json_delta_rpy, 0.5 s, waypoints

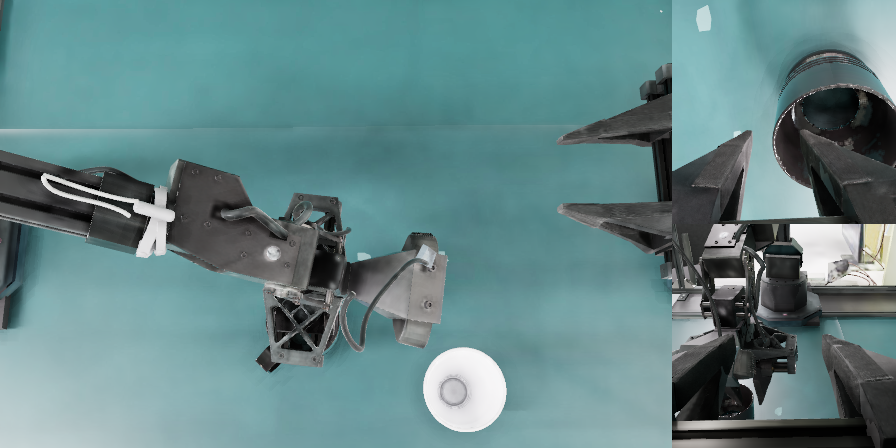R -6 -172 302, -1 100 0, 100 1 2, 46. L -52 28 78, 7 -5 -100, -99 10 -8, 25. Camera -178 -5 802, 26 2 -97, 1 -100 -1

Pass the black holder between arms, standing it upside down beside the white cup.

{"right": {"position": {"x": -0.2, "y": -0.1, "z": 0.1}, "grip": 0.65}, "left": {"position": {"x": 0.7, "y": 3.2, "z": -22.1}, "rotation": {"roll": 0.7, "pitch": 0.0, "yaw": -0.1}, "grip": 0.38}}
